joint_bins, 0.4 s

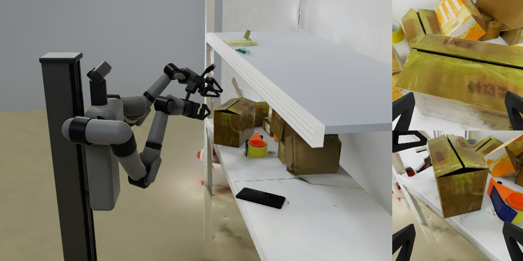R joints 1 -25 -63 -131 -6 85 7, 402 248 215, 58 75 -33, 79 -62 -1, 90. L joints 6 57 64 -115 38 66 -55, 488 515 220, 88 -18 -44, -19 -98 1, 89. Torso joints 419. Base. Camera 424 -1641 814, -2 94 -34, 100 2 0

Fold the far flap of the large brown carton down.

128 128 128 128 128 128 128 253 87 127 75 139 123 145 171 253 128 128 128 128
